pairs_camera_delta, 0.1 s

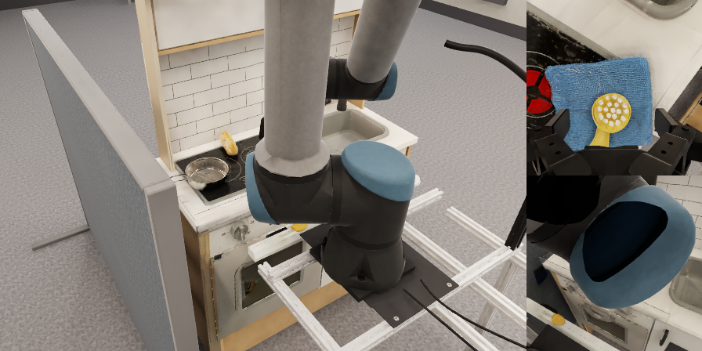R 61 -40 1058, 0 81 59, 89 26 -36, 85. Camera 692, 0 -81 -59

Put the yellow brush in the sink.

position x=+0 y=+0 z=+0 rotation rx=+0.0 ry=-0.1 rz=+0.0 grip=-4
